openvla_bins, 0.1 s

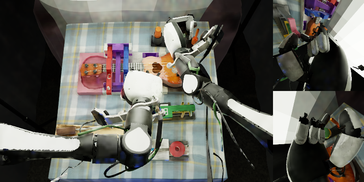R 193 -189 904, 59 -26 76, 66 70 -27, 29, tips 41 101 70, 45 51 82, 26 79 3, 39 82 -12, 57 74 -22. L 20 40 800, 24 34 91, 7 -94 33, 7, tips 25 -89 77, 24 -59 81, 19 -76 14, 35 -76 4, 52 -75 -7. Camera 869, -3 -34 -94

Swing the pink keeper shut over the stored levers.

128 128 128 128 128 128 68 128 128 128 128 128 128 128 128 128 128 128 128 128 128 128 128 128 129 128 128 128 10 128 128 128 128 128 128 128 128 128 128 128 128 128 128 128
